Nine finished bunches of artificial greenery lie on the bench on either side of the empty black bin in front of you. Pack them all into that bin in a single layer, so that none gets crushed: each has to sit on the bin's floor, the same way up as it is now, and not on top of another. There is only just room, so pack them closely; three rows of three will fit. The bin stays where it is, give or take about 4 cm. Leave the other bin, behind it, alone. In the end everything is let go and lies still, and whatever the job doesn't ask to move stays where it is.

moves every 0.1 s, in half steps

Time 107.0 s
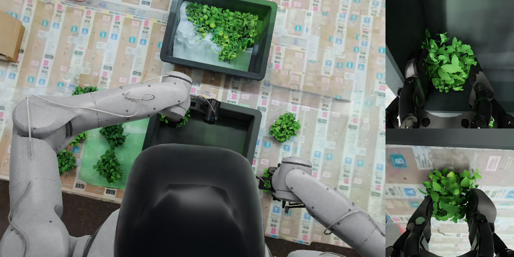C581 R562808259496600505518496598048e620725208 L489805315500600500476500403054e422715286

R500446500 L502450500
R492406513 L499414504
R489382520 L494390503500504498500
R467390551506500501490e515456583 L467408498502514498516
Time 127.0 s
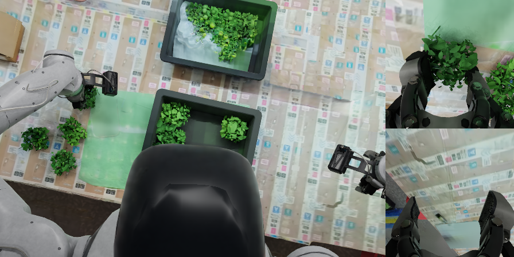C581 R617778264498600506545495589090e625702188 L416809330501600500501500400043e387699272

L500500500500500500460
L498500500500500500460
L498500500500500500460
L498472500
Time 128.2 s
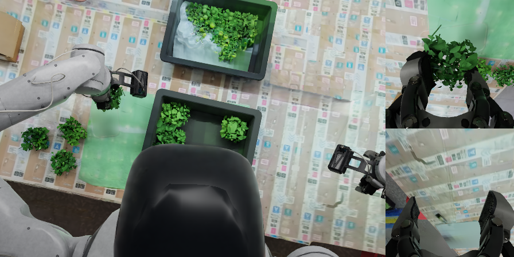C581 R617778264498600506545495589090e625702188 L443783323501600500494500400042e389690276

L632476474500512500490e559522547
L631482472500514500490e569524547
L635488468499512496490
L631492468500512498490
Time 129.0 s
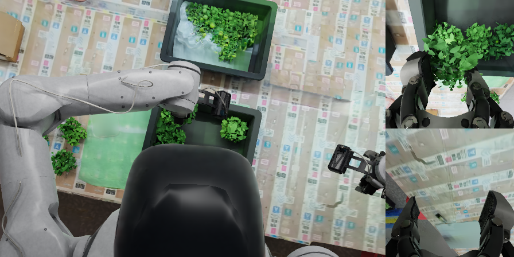C581 R617778264498600506545495589090e625702188 L497779312501600500479500402042e424697293

L613522473500508500490e611502513
L573558484
L543590488
L511594492
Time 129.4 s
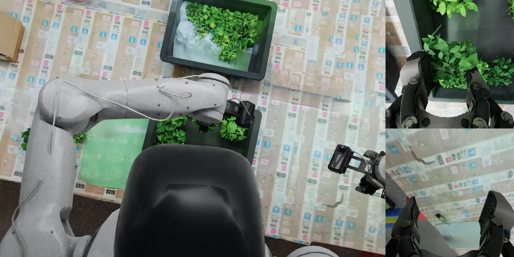C581 R617778264498600506545495589090e625702188 L511792310501600501476501403042e440701293

L503578494
L498556498
L497542496
L502528498
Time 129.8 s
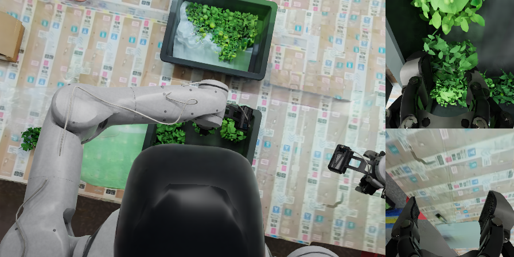C581 R617778264498600506545495589090e625702188 L511803309501600500477500403042e443707291

L502522498
L502516498
L500512498
L500506500500500500514
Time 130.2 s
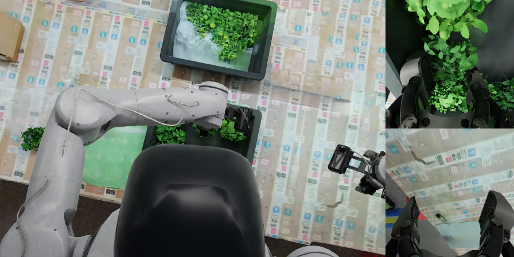C581 R617778264498600506545495589090e625702188 L511806309501600500477500403042e444709290

L500504500500500500511
L502502498500500500509
hold
hold
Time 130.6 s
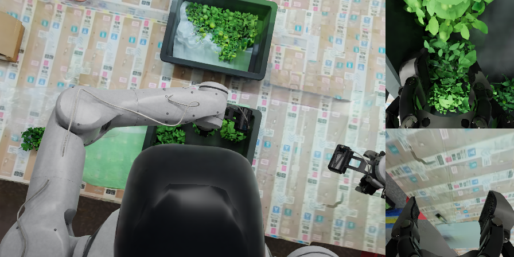C581 R617778264498600506545495589090e625702188 L511806309501600500477500403052e444708290

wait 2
L500478500
L500454500
L501414506
L499390506500502498500
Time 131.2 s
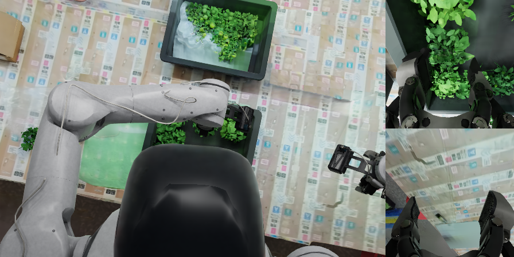C581 R617778264498600506545495589090e625702188 L510795308500600499476499403052e440704292

L473404506502506498517
L446430503502508498517
L407466498500512500520
L385488497500516500511
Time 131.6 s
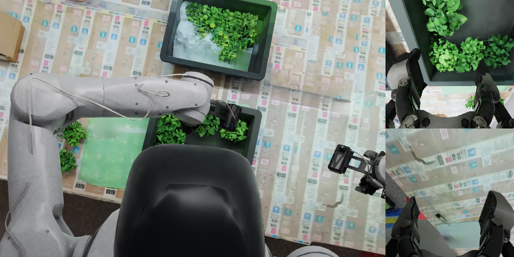C581 R617778264498600506545495589090e625702188 L498783308501600500468500405074e426695293

L370502495500518500506
L370502493500518500500
L370502493500520500500
L372502493500520500500
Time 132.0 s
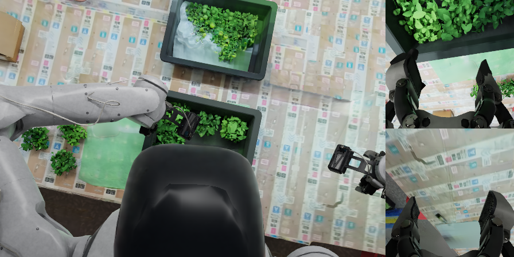C581 R617778264498600506545495589090e625702188 L472784307501600500454501411077e403692285

L372504493500520500500
L372506493500520500500
L372514491498518502500
L374522491498518502500
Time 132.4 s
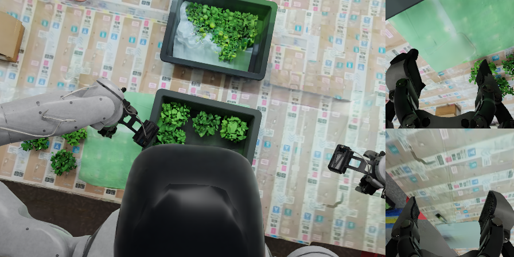C581 R617778264498600506545495589090e625702188 L448786307501600500439500420077e384689271

L375530489500518500500
L375536489500516500500
L379536488498512500500
L380534490498510502500
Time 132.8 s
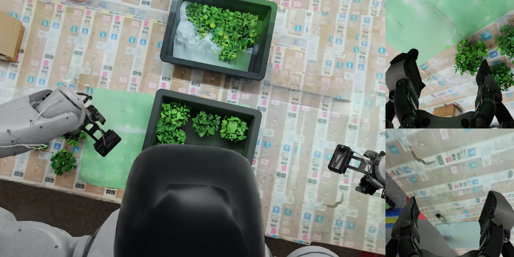C581 R617778264498600506545495589090e625702188 L425793305501600500429501429077e374688257

L406524494498506502500
L433518495
L468508500
L486502500
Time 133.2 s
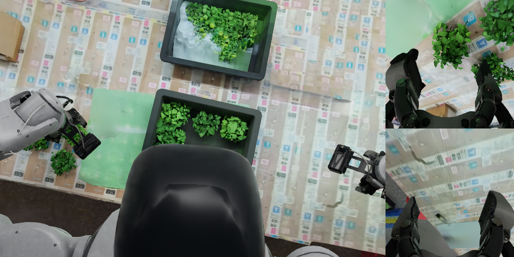C581 R617778264498600506545495589090e625702188 L414796304500600499428500430077e371687251

hold
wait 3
L496518501
L496538501500496500500
L495542497
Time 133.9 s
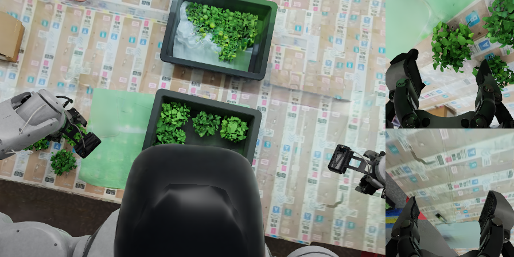C581 R617778264498600506545495589090e625702188 L413801305501600500429500429077e372688253

L499536494
L499530496
L501528496
L502526498500500500484
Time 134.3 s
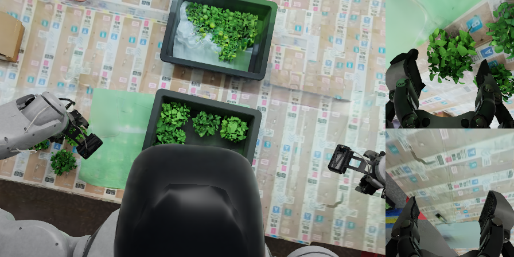C581 R617778264498600506545495589090e625702188 L413806305501600500429500429074e373690256

L501522496500500500484e511498521
L499512496498500500460e508492517
L498500500498500502460
L502498502500500500460
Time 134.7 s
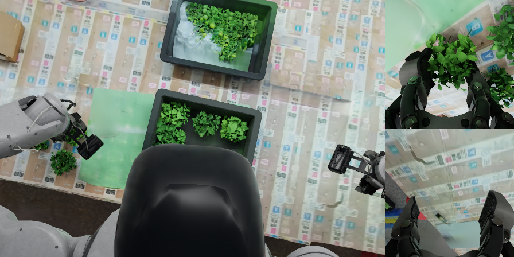C581 R617778264498600506545495589090e625702188 L412809304500600499430500429044e375689258

L504500499500500500460
L502500500500500500460
L502500500500500500460
L502472500
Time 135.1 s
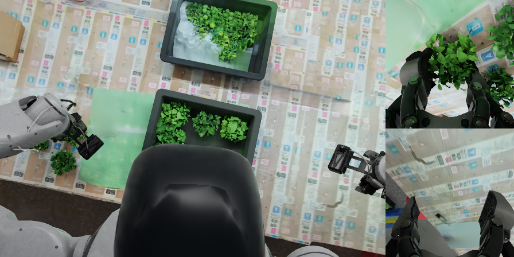C581 R617778264498600506545495589090e625702188 L412808304500600499430499429043e374689257

L502444500
L514418502
L528404500502496498490
L569414491504488497490
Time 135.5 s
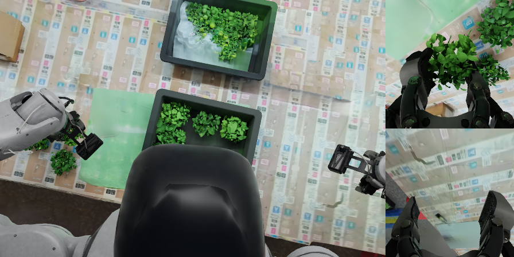C581 R617778264498600506545495589090e625702188 L417792302500600499432499427043e372685253

L601430482504484499490
L621452468500486500490
L625464471502486498490
L627474467500484498490
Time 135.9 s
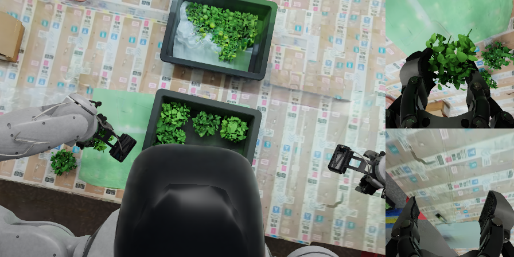C581 R617778264498600506545495589090e625702188 L439783297501600500443500418043e378683262

L627478469500482500490e571494595
L627484467500482500490
L627488467500482500490
L626492465498482500490
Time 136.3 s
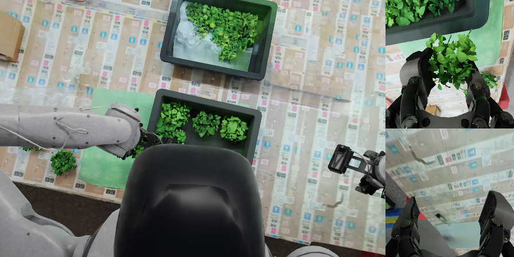C581 R617778264498600506545495589090e625702188 L464780290501600500458500409043e395684281

L628494464500482500490
L628496464500482500490e619540559
L630496462498484500490e623540546
L624510465498486498490
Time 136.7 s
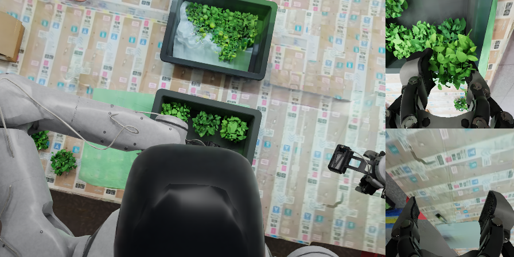C581 R617778264498600506545495589090e625702188 L489779283501600500471500404043e418691292

L615522468500488498490
L575558476500492500490
L546588484e566546497
L513592492e541540492
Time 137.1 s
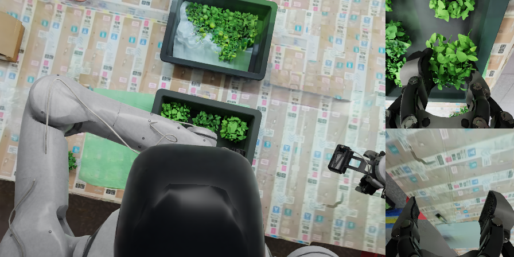C581 R617778264498600506545495589090e625702188 L504792279502600500476501403043e435699293

L499578496
L496560499
L497544496
L500530498
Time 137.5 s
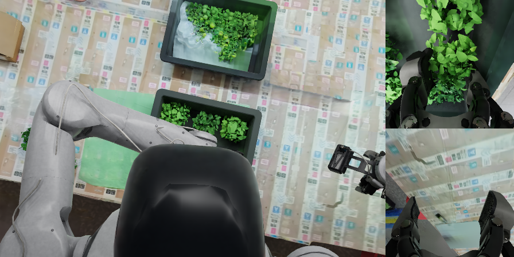C581 R617778264498600506545495589090e625702188 L503803279501600500476501403043e438705292

L500522498
L500516498
L500512500
L500508500498500500514
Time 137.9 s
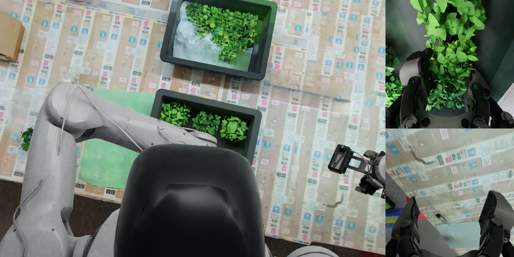C581 R617778264498600506545495589090e625702188 L504805279501600500476500403043e439706291

L500506500500500500512
L498504498500500502509
hold
hold
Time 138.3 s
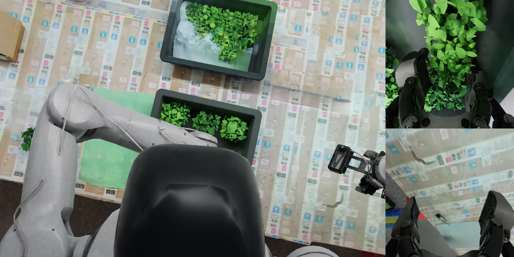C581 R617778264498600506545495589090e625702188 L504806279501600500476500403053e439706292

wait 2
L500478498
L500454500
L503416504
L499392506502496498500
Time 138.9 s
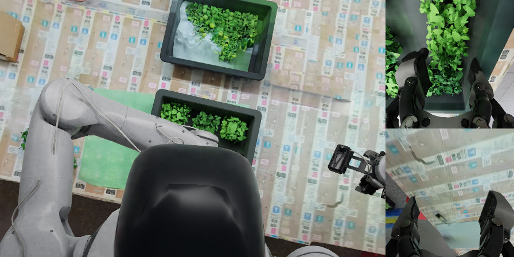C581 R617778264498600506545495589090e625702188 L503795278500600499476499403053e436701293

L475406507501492496517
L448432507502490498517
L408468506500486500521
L388488507500484500512
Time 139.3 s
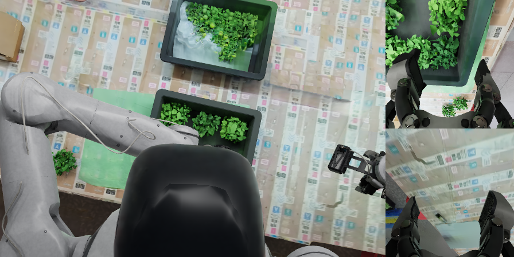C581 R617778264498600506545495589090e625702188 L489783279501600500484500401076e421693292

L372502507500480500507
L374502505502476500500
L371504503500474500500
L373502503500474500500
